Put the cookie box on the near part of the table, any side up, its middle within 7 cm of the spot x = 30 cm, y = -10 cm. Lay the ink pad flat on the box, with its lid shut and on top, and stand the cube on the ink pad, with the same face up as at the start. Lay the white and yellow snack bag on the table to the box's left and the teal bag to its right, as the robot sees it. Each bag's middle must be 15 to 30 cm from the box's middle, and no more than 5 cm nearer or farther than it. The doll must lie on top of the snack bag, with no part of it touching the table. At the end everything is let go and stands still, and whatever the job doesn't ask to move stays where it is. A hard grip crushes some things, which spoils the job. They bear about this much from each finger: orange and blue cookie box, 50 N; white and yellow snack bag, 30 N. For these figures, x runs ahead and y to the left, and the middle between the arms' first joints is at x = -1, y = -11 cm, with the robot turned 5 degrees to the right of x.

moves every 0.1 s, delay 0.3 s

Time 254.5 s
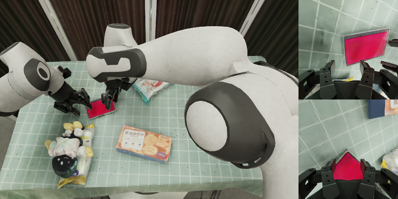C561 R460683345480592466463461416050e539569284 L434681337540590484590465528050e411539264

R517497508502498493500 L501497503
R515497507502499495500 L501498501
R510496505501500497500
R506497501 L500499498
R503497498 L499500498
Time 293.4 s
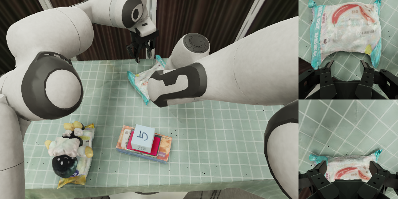C561 R518672360485596522416499446085e553540263 L494672398510598483415500447050e443584300

L502497499
L500498499
L499499499
hold
L499499499
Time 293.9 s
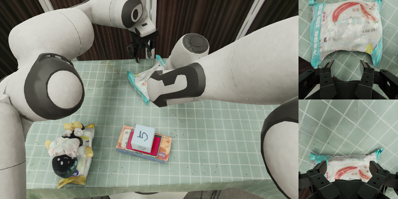C561 R518672361485596523416500446085e553540263 L494673399511598483415500447050e443586301

L499499499
hold
hold
hold
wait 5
R500506500500499500465 L499506499
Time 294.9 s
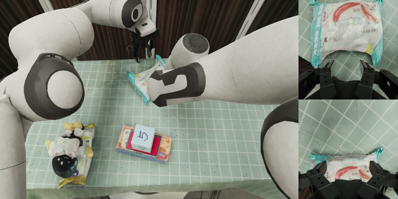C561 R518672361485596523416500446085e553540263 L494673399511598483416500446050e443586301

R501513501500499500465 L498513499
R500523502500499500467 L499523498500499500500
R500532503501498500483 L500532498
R500536505 L502537499
R500537506 L504539501
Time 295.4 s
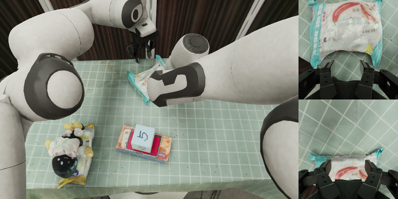C561 R518673361485596523415499447060e553541264 L494673398511598482415500447050e443586301

R499531508 L505534501
R497525509 L505529502
R496517510 L505521502
R495512510 L505515502
R495507510 L505511501
